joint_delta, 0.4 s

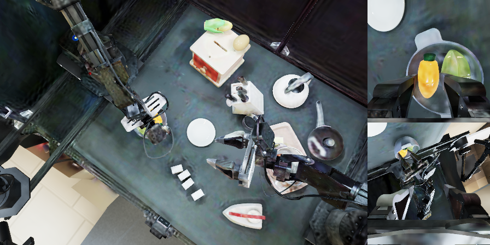R joints -2 -7 41 -52 -26 68, -60 -11 218, -31 90 -31, -90 -17 41, 61. L joints -23 -8 50 18 44 -17, -55 222 53, 17 -16 -97, -92 32 -21, 32. Camera -189 9 875, 21 14 -97, 58 -82 0

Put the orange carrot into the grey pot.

R516496493515535492491 L500498492499510502515
